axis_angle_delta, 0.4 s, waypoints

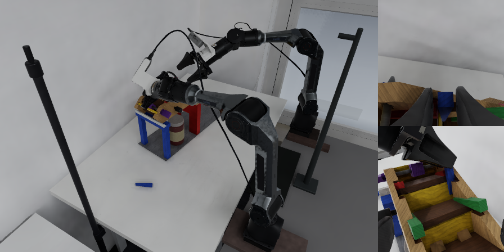R 428 7 299, 55 70 -45, 81 -58 8, 88. L 514 124 258, 72 -48 -50, -12 -79 60, 18. Camera -27 787 775, 38 -68 -63, -87 -49 0

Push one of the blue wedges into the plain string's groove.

right position: 0.0 0.0 0.0; gripper: 8.8
left position: -1.3 0.7 0.8; rotation: -0.01 0.01 -1.00 0.4; gripper: 1.7
